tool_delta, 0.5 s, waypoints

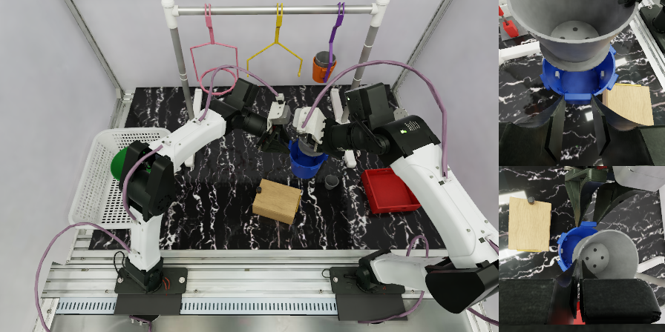R 149 574 395, -62 68 40, 22 -34 92, 3. L 99 655 456, 91 33 -24, -26 0 -97, 30. Camera 850, -2 86 51, 100 2 0

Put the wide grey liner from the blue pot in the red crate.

R504504493501499502497 L497497499502499500470
